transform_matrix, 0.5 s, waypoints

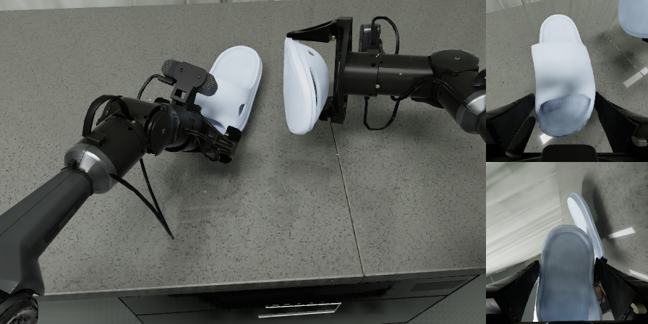R 471 -77 141, 36 91 -22, -49 -2 -87, 92. L 432 63 49, 54 -32 -78, -50 -87 1, 96. Camera 9 24 636, 52 -3 -85, -5 -100 0
right matrix: 0.796 -0.490 0.356 0.471 -0.419 -0.021 0.908 -0.077 -0.437 -0.872 -0.222 0.141; gripper: 0.092
left matrix: 0.678 -0.497 0.542 0.432 -0.382 -0.868 -0.318 0.063 0.628 0.009 -0.778 0.049; gripper: 0.096

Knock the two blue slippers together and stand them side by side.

right matrix: 0.804 -0.489 0.339 0.472 -0.399 -0.020 0.917 -0.064 -0.441 -0.872 -0.211 0.142; gripper: 0.075
left matrix: 0.770 -0.384 0.510 0.421 -0.210 -0.907 -0.366 0.080 0.603 0.175 -0.778 0.086; gripper: 0.079
